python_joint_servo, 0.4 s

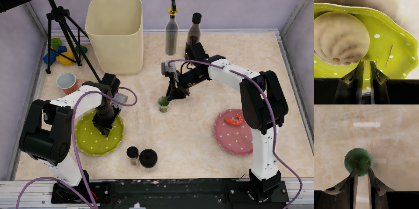R joints 25 120 86 -33 -54 -54, 351 -5 79, -15 83 -53, 99 8 -14, 13. L joints -18 96 54 -48 0 7, 226 236 27, 1 -1 -100, -42 -91 0, 7. Camera -159 30 953, 48 1 -88, -1 -100 -1
right.servo_j([0.436, 2.087, 1.498, -0.580, -0.945, -0.939])
right.gripper.move(0.013)
left.servo_j([-0.317, 1.669, 0.942, -0.832, -0.005, 0.116])
left.gripper.move(0.007)

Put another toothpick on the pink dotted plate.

right.servo_j([0.434, 2.087, 1.502, -0.578, -0.950, -0.940])
left.servo_j([-0.322, 1.673, 0.944, -0.854, -0.009, 0.116])
left.gripper.move(0.006)
